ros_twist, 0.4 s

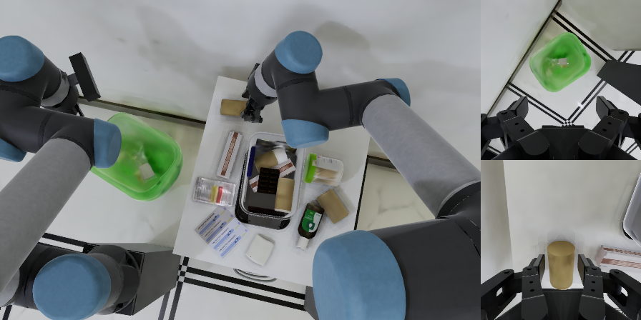R 444 63 51, -6 30 -95, -100 -7 4, 42. L 353 427 85, 0 0 -100, -84 -54 0, 85. Camera 125 27 1003, 19 3 -98, 16 -99 0

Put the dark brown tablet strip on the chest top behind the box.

right_twist: {linear: {x: -0.001, y: -0.001, z: 0.034}, angular: {x: 0.00, y: 0.00, z: 0.00}}
right_gripper: {position: 0.047}
left_twist: {linear: {x: 0.000, y: 0.000, z: 0.000}, angular: {x: 0.00, y: 0.00, z: 0.00}}
left_gripper: {position: 0.085}
